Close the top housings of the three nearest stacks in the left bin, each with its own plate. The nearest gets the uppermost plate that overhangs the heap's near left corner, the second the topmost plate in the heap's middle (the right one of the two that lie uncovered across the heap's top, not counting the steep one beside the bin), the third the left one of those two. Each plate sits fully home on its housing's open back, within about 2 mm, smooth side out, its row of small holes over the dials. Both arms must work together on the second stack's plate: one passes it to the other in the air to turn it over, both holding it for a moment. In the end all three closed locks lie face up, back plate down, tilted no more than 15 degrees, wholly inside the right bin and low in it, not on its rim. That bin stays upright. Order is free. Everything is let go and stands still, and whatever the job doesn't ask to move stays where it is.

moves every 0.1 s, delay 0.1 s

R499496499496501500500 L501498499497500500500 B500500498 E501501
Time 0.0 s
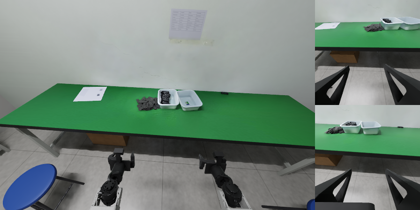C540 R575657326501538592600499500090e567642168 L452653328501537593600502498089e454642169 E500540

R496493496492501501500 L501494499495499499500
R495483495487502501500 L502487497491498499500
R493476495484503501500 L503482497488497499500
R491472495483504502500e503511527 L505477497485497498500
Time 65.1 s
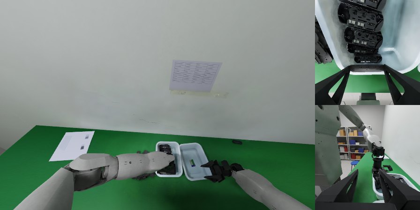C540 R572678305401487493492500600054e648628220 L522729321499600503600501495085e434625282 E500540

L503503501e503512487
L502507495
L499509492
L501503498
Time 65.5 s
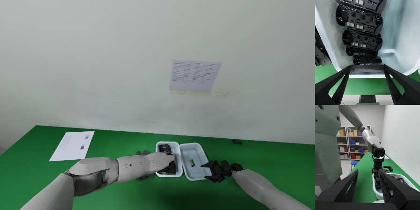C540 R572678305401487493492500600054e648628220 L523731321499600503600501495085e434629279 E500540

L502499502e502503496
L503497502e501502496
hold
hold
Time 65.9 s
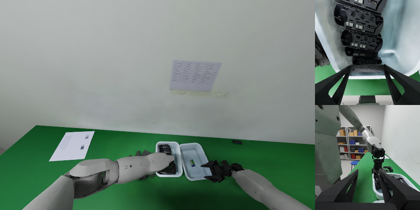C540 R572678305401487493492500600054e648628220 L523731322500600503600500495085e435630278 E500540

hold
L501498501
L501498501
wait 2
L500500501
L500502500
L501503500
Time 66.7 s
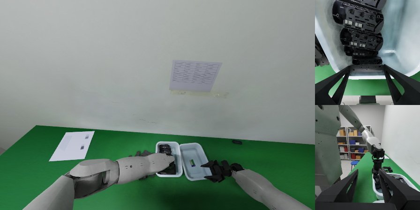C540 R572678305401487493492500600054e648628220 L523732322500600504600501495085e435630278 E500540

L501504500499499500500
L502504500e504507492
L501504500e504507492
L501503497
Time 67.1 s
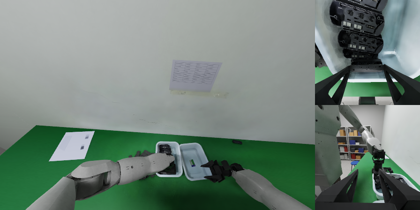C540 R572678305401487493492500600054e648628220 L524733323500600503600500496085e436631277 E500540

L499502496
hold
hold
hold
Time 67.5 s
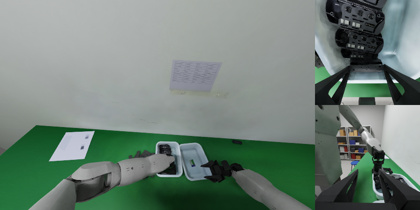C540 R572678305401487493492500600054e648628220 L524734322500600503600500495085e437632276 E500540

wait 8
L500499500
L500500500
L500502499
L500503499
L500503498500501500500
L501503498
L499502498
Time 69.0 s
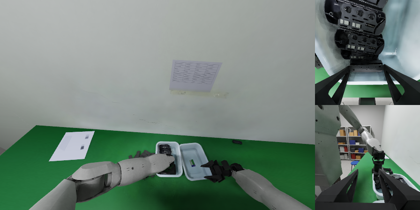C540 R572678305401487493492500600054e648628220 L524735322500600503600500495085e437632276 E500540

L498502499
hold
hold
hold
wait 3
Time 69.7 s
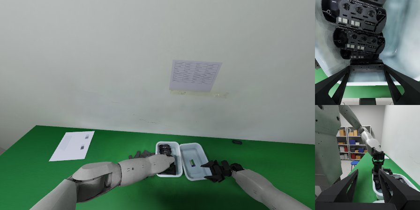C540 R572678305401487493492500600054e648628220 L524735322500600503600500494085e437633276 E500540

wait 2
L500500500
L500502501
L500503501
L500504501499500500500
L500506501
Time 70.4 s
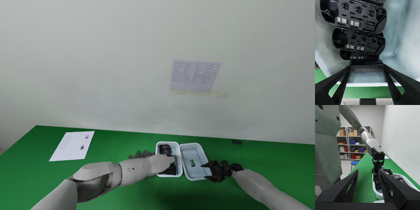C540 R572678305401487493492500600054e648628220 L524736322499600502600501494085e438633276 E500540

L500506501
L499506501
L499505501e501503495
L499504501e501503495
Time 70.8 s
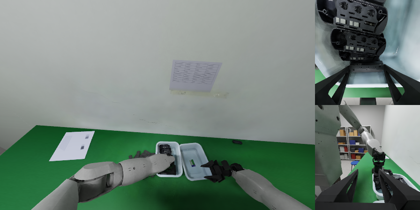C540 R570674306401487492492500600054e646624220 L522733322499600501600501494085e437629276 E500540

L499505500
L500504500
L500504501
L499504501
L500504500
L499504500
L499504501
L499504501
L500504500
L499504500
L499504500
L499502501
L499501501
L500495501
L500490501
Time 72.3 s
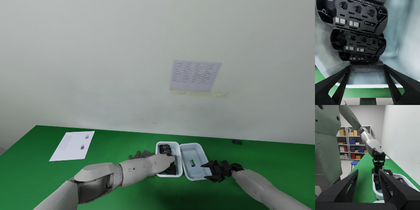C540 R570674306401487492492500600054e646624220 L522733322499600501600501494085e437630276 E500540

L502481502
L501474504
L501468503498501495500
L503464505499501492500
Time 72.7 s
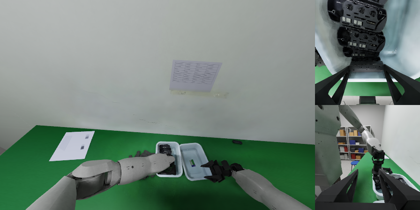C540 R570674306401487492492500600054e646624220 L521728321500600501600501495085e433627278 E500540

L500466502499501487500e470495489
L496472494498501485500e465497482
L493477487497501482500
L491480484496501482500
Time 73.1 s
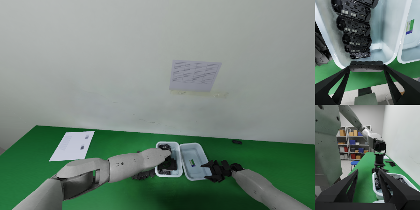C540 R570674306401487492492500600054e646624220 L523715321522598499597478493085e421623276 E500540

L493476487497501482500
L494472491498501481500
L496472490498501481500e470497475
L494474490497501481500e473500472
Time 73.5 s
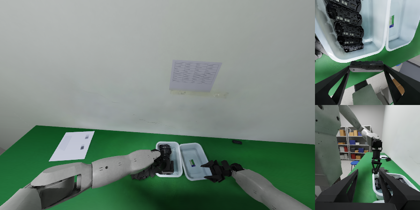C540 R570674306401487492492500600054e646624220 L522707317544590496590456492085e410620270 E500540

L494477485496501481500
L494479481496502482500
L495475487497501482500
L496472492498501481500
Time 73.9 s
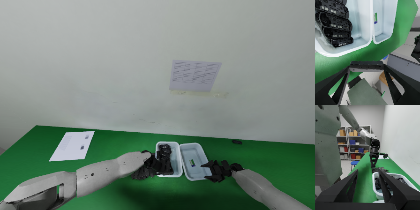C540 R570674306401487492492500600054e646624221 L521699312566575491574434494085e401620261 E500540

R492498499e501497504 L496472491498501481500
R485497498e500499503 L495474489498501481500
R474494497501499501500 L495477488497501483500
R465493496 L496478489497501485500
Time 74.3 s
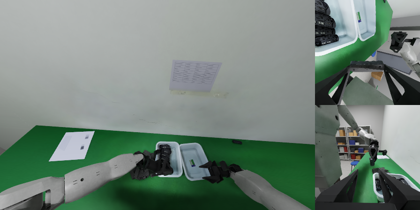C540 R567674305401488493492501600054e646624221 L520689309583554489554416495085e395618255 E500540

R467493497 L498480493498501488500
R466492496 L499481495499501488500
R464494495 L499481494499501487500
R461493495 L498480493498501487500e493491500
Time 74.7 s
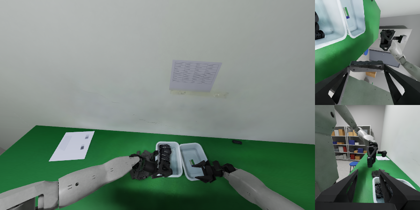C540 R553672305401488493493499600054e643626221 L520681305593535486535406496085e391617252 E500540

R461492495e484513496 L496482493498501488500e493490502
R466493496e484513496 L496482496499500489500
R471494496 L497479505500499489500
R480497495 L498483503500500491500
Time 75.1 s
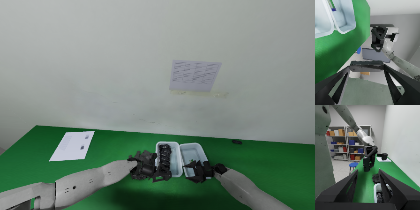C540 R541670304401487492492499600054e639630220 L519676301596521484521402499085e390616251 E500540

R484497497 L499487498500500493500
R486498497 L499487497499500493500e497493504
R487497497 L499488496499500493500e497493505
R488497497 L499490499500501495500
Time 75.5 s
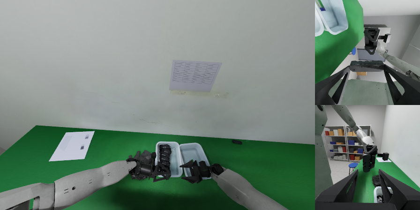C540 R536669303401487493493499600054e637632220 L519673299598512483512401500085e389615251 E500540

R490497498 L499484507501499494500
R492498499 L500486506501499495500
R492498499 L500489501500500495500
R491498498 L499489500500500495500e499494505
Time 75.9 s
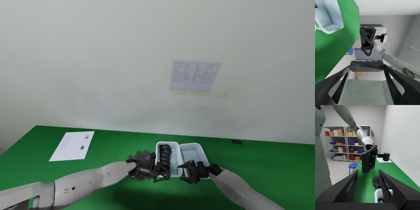C540 R533669303401487493493499600054e636633220 L518670300598505483505400500085e389615251 E500540

R492497498 L500490501500500495500e499493507
R495497499 L500493502
R497498500 L500490509
R498499500 L501491507
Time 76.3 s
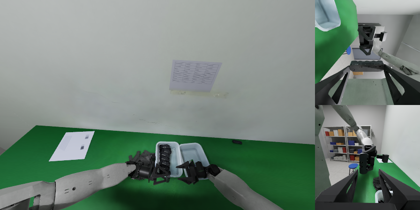C540 R531669302401487492492499600054e636633220 L518670298598501482501400501085e389614252 E500540

R498499499 L501493504
L501494502
L501495502
L500496501
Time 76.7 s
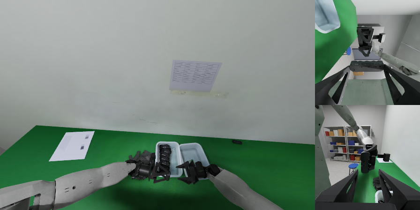C540 R531669302401487492492499600054e635633220 L518669299598501482501400500085e389614253 E500540

L500497500
L500498500
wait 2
R497499499500499501500
R495499498
R489500495498498501500
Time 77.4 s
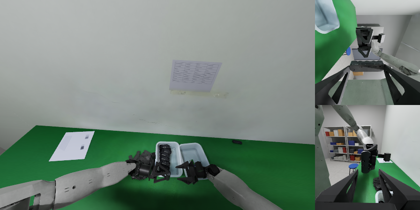C540 R530669302401486492492499600054e635634220 L518668299598500482500400500085e389614253 E500540

R486500494498498501500
R484499494
R485498496499499501500
R489498498
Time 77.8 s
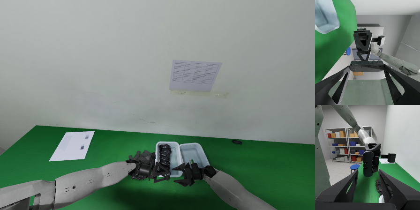C540 R525670299402485490490502599054e632635220 L518668299598500482500400500085e389614253 E500540

R491497500
R492496500
R492496500
R493496500
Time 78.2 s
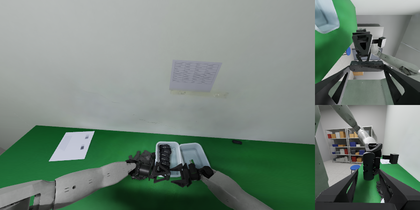C540 R521669299402485490490502599054e631637220 L518668299598500482500400500085e389614253 E500540

R493497500
R493497500
R495497500
R497497500
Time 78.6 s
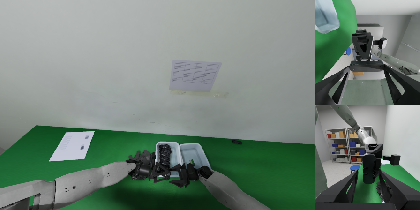C540 R519669299402485490490502599054e630637221 L518668299598500482500400500085e389614253 E500540

R499497501
R499498501
R500498501
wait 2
R500499500500500500494
R500499500500500500494
R500499500500500500488
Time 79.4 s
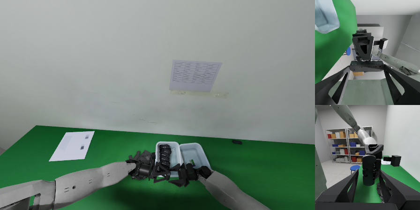C540 R518669299402485490489502599050e629638221 L518668299598500482500400500085e389614253 E500540

R500499500500500500488
R500499500500500500488
R500499500500500500488
R500498500500500500488
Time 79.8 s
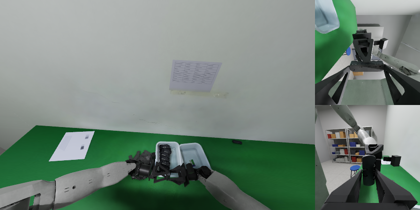C540 R518669299402485490490502599033e629638221 L518668299598500482500400500085e389614253 E500540

R500498499500500500488
R500499500500500500494
R500499500500500500494 L500499500500500500514
R500499500500500500494 L500499500500500500506
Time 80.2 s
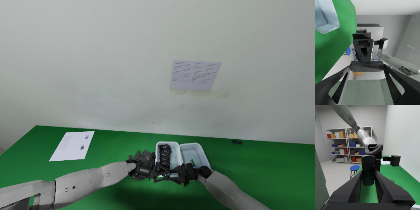C540 R518669299402485490490502599031e629638221 L518668299598500482500400500085e389614253 E500540

R500499500500500500504 L500499500500500500505
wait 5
L496499501
L492499501
R504499500 L484501503499500502500
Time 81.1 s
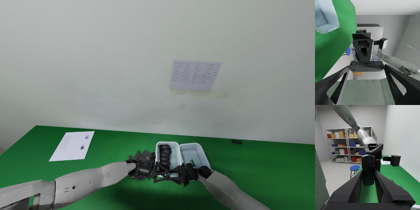C540 R518669299402485490490502599031e629638221 L518668299598500483500400500089e388613253 E500540

R508500501 L477503505499500504500
R517505504500500496500 L473510506500499509500
R523509507501500492500 L472517506500498514500
R530515510502500486500 L473521505499499518500
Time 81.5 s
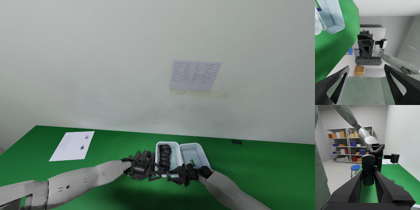C540 R520670298402486489488502599031e631637221 L510671302598508484508400500089e385610251 E500540

R532517515502500482500 L475521504498499518500e488480502
R532517519502501481500 L477521505499499519500e490481504
R531516519503500480500 L477520508500498519500
R529516517503500480500 L478518509500498518500
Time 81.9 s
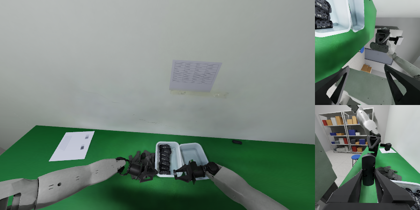C540 R531678303401511489489503599031e638631224 L500682303593534485535406503089e381604251 E500540

R529515518504500480500 L477521506499498519500
R529515517503500480500 L478522504499499519500
R529516516503500480500 L478521504499499519500
R529515517503500480500 L478521506499499519500
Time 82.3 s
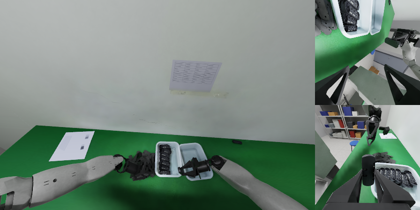C540 R542686310408538489489502599031e643625228 L490692305580558487559419505089e379601252 E500540

R530515518503500480500e507490508 L479520506499498518500
R529514518503500480500e505492508 L479521506499498518500
R527516515503500480500 L479522506499498519500e505506500
R528515517503500481500 L479523506499499519500e507509500
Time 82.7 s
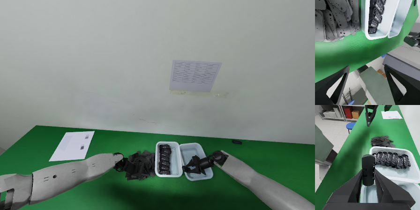C540 R553694315423563491490502599031e646622231 L480701308561578488579439508089e379600253 E500540

R529514518503500481500 L483523505499498518500
R530515518503500480500 L483528497498499518500
R530515519503500480500 L483526499498499518500
R530515519503500480500 L483524505499498517500
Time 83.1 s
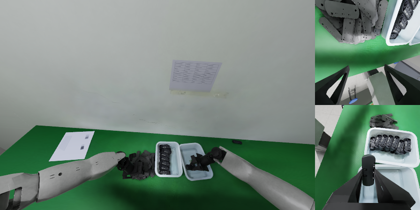C540 R564701321443582493489501599031e646620236 L470711310538592488592463510089e382603255 E500540

R530515519503500480500 L486525505499498515500e516519502
R529515518503500480500 L493528508500499510500e518523501
R527513518503500481500 L499531504499500506500
R515506513503500489500 L501527492497501504500
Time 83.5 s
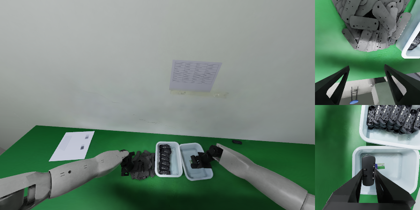C540 R577709326469595496489501599031e646619241 L464719316521597490597480513089e387608257 E500540

R510507511502501492500 L504518499
R512511508501501492500 L504512510
R513512509502500492500 L501513512e512512501
R506509506501500495500 L504508510e511511500
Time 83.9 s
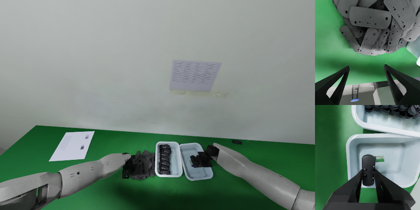C540 R582714330482598498489500599031e644619244 L463728315518598488598484514089e391613258 E500540

R504509504 L505506507
R502508504 L502508499
R502507503 L502506500
R502505503501500498500 L502504502
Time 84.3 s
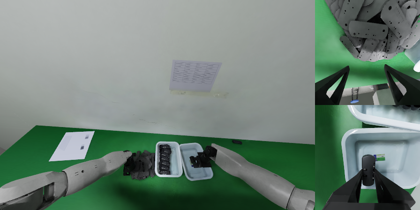C540 R583718331485599498490500599031e642621246 L464730320519598489598483514089e394615259 E500540

R501505502 L503503503
R499506502 L503502504
R500505502 L502502503
R501502502 L502501501
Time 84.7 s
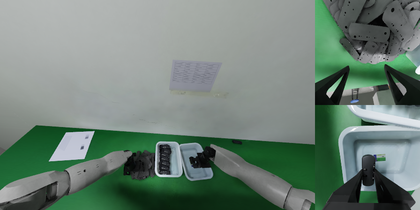C540 R584720331487599499490500599031e641622246 L464732321518598488598483514089e396616260 E500540

L502500499
L502499499
L503499498
L502499499
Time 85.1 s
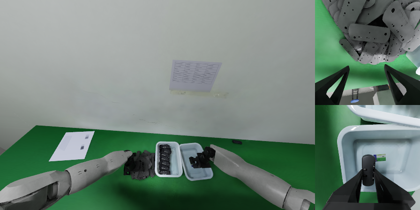C540 R584721331487599499490500599031e640622246 L464732321519598488598483514089e396616260 E500540

hold
hold
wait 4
R500504499 L501500502501500499500
R500508500 L502501505
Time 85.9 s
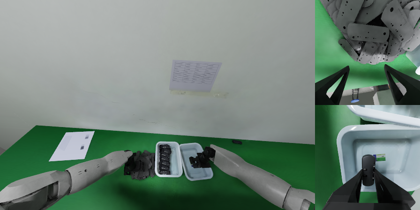C540 R584721331487599499490500599031e640622246 L464732321519597488598483513089e396617260 E500540

R500518499500498500500 L502502510
R499525499 L502503514501499499500
R498529498499498501500 L502503516
R497527498 L501502515
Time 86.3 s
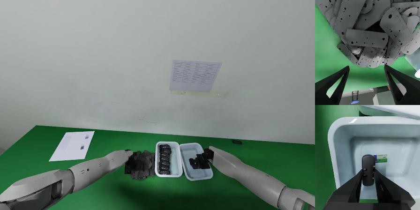C540 R585728332487599499488499599031e637624247 L465734324520597489597482513089e398618261 E500540

R498520498 L500501511
R499516498 L501500508e505504499
R499514499 L500499506e504503498
R499512499 L500500504
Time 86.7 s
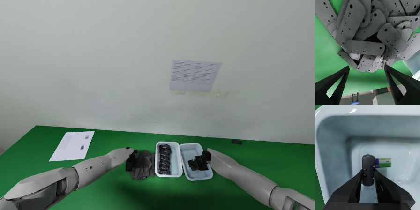C540 R584736332486599499487499599031e633627248 L465734329521597490597481513089e401619263 E500540

R498510498 L499504497
R498506498 L499502498
R499505498
R500506498
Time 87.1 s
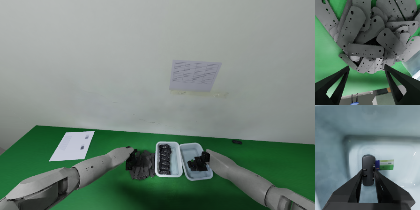C540 R584740332486599499487499599031e631629249 L465734330520597490597481513089e402619263 E500540

R500508498
R499506498
R498504498
R499502499
